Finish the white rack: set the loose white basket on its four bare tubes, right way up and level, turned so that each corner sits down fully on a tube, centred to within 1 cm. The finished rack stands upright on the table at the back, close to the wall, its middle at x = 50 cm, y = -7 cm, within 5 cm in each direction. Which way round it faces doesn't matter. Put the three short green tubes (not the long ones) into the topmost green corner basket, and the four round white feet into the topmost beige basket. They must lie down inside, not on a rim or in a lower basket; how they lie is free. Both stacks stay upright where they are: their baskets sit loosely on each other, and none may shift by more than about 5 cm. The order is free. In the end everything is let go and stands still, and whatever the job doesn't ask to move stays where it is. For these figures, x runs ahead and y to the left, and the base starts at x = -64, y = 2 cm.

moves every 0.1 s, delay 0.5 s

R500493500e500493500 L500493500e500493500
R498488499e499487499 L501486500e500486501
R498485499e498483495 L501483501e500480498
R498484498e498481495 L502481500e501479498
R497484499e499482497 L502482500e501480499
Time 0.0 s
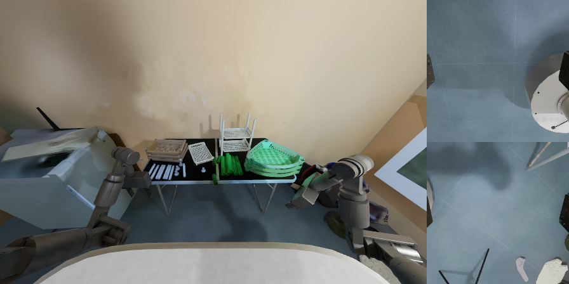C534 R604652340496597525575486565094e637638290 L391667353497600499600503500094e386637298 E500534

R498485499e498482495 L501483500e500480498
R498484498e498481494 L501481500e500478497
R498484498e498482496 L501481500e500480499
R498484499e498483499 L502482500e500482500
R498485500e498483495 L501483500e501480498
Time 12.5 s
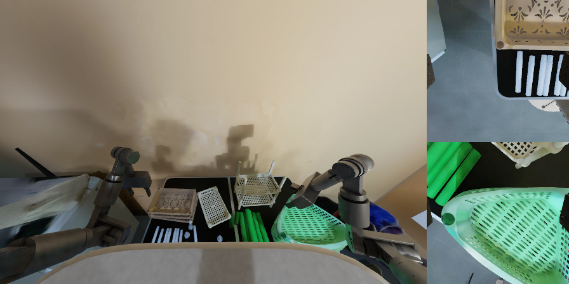C534 R600653340497597526576486563094e632640289 L387667356498600499600502499094e381639301 E500534

hold
hold
hold
R488508500500507501460
R476517501501515501460
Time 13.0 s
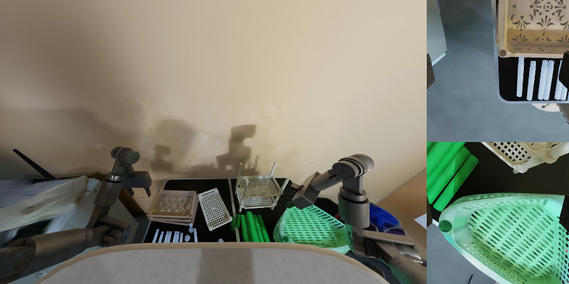C534 R603652338497597526576486563094e634640288 L391667355498600499600502499094e384639300 E500534

R459527501501522501473
R450533501501527502490e456521491
R445536500502528503495e451521487
R446537500502529502500
R444537500501530502500
R443537500502530502500
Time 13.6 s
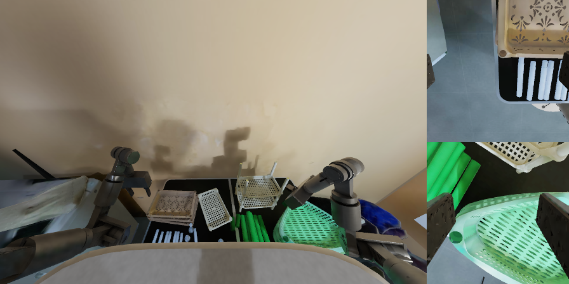C534 R594659339501596527588486545053e625644286 L391667355498600499600502498094e385639300 E500534

R444537500502529502500
R446535500501529502500
R444536500501530503500
R444536500502530503500
R444536500502529502500
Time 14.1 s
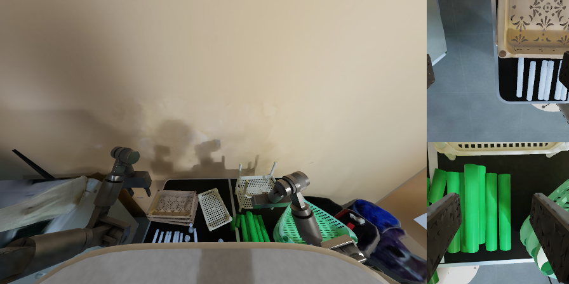C534 R566679340513596527599490488049e596653279 L391667355498600499600502499094e385639300 E500534

R443535499501529502500e453482502
R446533500502529502500e460478511
R448533501502527502500
R460526501501520502500
R470516501501515502500
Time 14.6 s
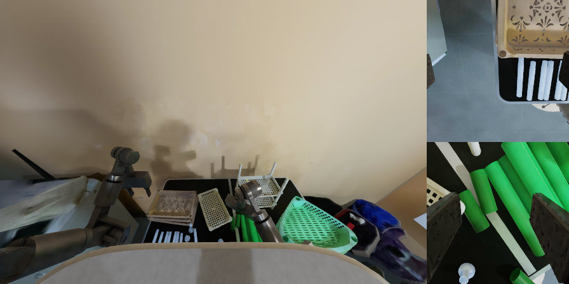C534 R537699341522596519576496435049e566651271 L391667355498600499600502498094e385639300 E500534

R484508501500508501500e495489515
R496500501
hold
hold
hold
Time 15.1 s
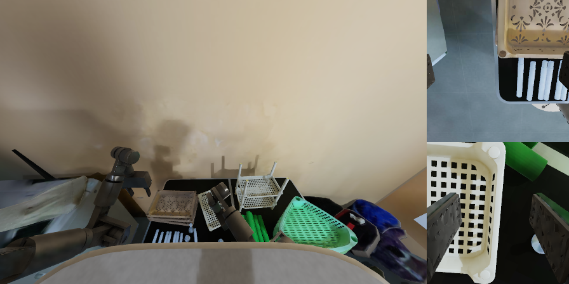C534 R513715340525596511539500408049e548642274 L391667355498600499600502499094e385639300 E500534

R500513500
R499526501500501500500
R499529500
R500527500
R500525500e503497510
R500523500e502496510
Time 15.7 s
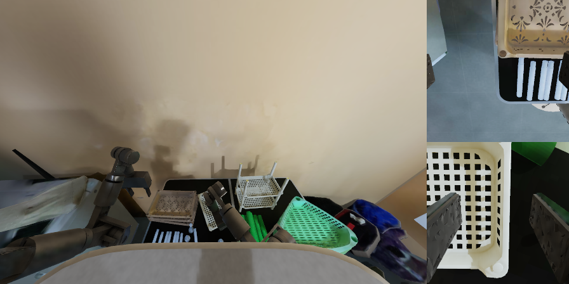C534 R512717341525596511539500408049e547639278 L391667355498600499600502498094e385639300 E500534

R499512501500500500460
R499502501500500500460
R500499500500500500471
R500500500500500500488
R500500500500500500492
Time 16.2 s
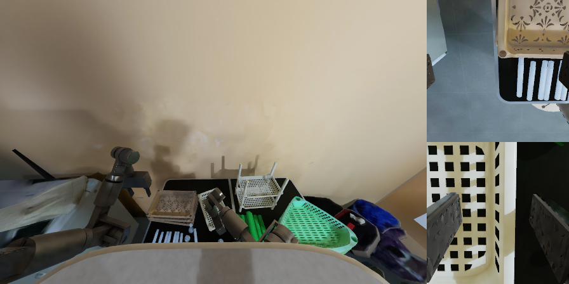C534 R512732341525596510538500407049e547638280 L391667355498600499600502499094e385639300 E500534

R500499500500500500492
R500500500500500500492
hold
hold
hold
